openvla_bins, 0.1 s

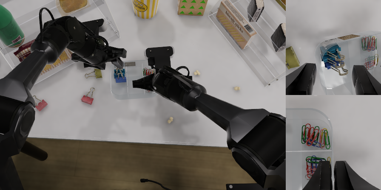R 49 -40 880, -3 -6 100, 100 -7 2, 2. L -94 -87 862, 41 26 88, 91 -2 -41, 41. Camera 850, 0 -36 -93

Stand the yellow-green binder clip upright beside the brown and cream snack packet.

128 128 128 128 128 128 1 127 128 128 122 124 117 119
